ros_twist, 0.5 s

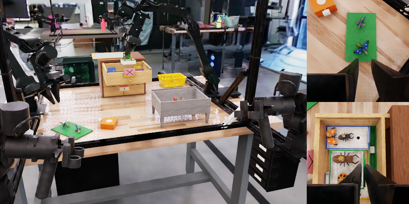R 68 -13 251, 1 40 -92, 100 -3 0, 3. L -157 327 113, -35 -30 -89, -65 76 0, 18. Camera -1255 228 503, 90 -26 -36, -27 -96 0

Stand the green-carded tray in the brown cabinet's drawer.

right_twist: {linear: {x: 0.024, y: 0.013, z: -0.046}, angular: {x: 0.01, y: 0.00, z: 0.00}}
right_gripper: {position: 0.000}
left_twist: {linear: {x: 0.000, y: 0.000, z: 0.000}, angular: {x: 0.00, y: 0.00, z: 0.00}}
left_gripper: {position: 0.018}
